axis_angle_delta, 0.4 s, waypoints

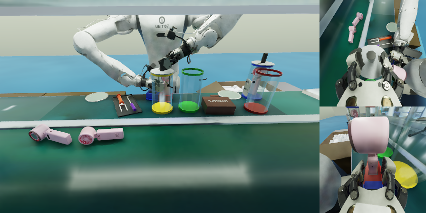R 196 14 98, 25 97 -9, 97 -25 0, 50. L 315 0 265, 15 -88 -46, -98 -17 2, 50. Camera 1059 6 441, -87 -2 -50, -2 100 -1

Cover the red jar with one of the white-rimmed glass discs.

right position: -0.9 -3.8 0.4; rotation: -0.64 0.42 -0.64 0.2; gripper: 5.0
left position: -0.3 9.0 2.0; rotation: -0.31 -0.95 -0.09 10.4; gripper: 5.0
